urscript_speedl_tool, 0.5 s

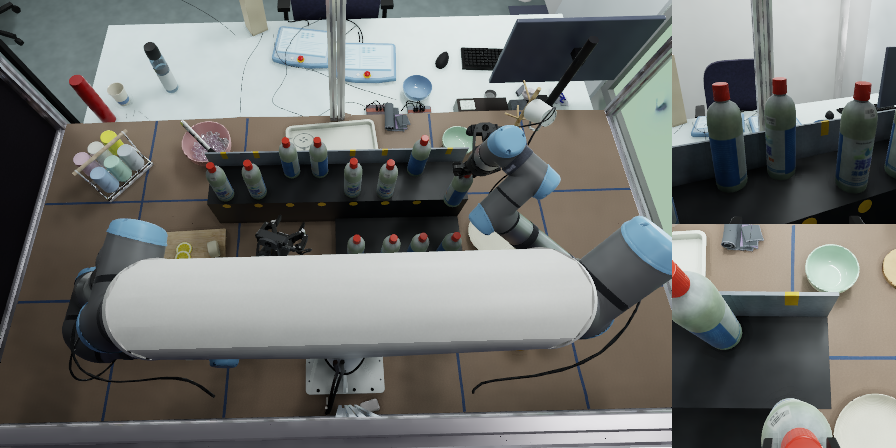R 392 1112 631, 0 97 26, 100 0 2, 39. L -148 1156 495, 30 34 89, 95 1 -33, 74. Camera 1496, -1 92 39, 100 1 0

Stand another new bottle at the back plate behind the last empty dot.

speedl(in_tool([0.151, 0.001, 0.060, 0.00, 0.00, 0.00]), a=5) # right
rq_move(254) # right
speedl(in_tool([0.000, 0.000, 0.000, 0.00, 0.00, 0.00]), a=5) # left
rq_move(40) # left
